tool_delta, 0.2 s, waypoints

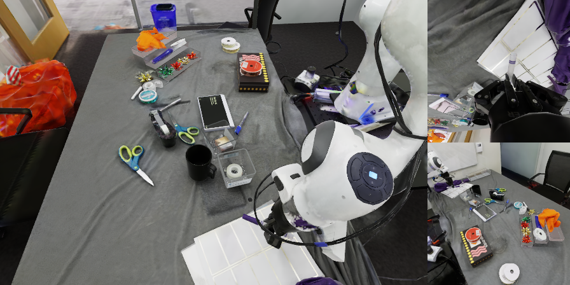R 141 601 192, -20 97 12, -41 2 -91, 14. Camera 679, 0 79 61, 100 0 0

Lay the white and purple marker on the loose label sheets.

R510514544498497500486
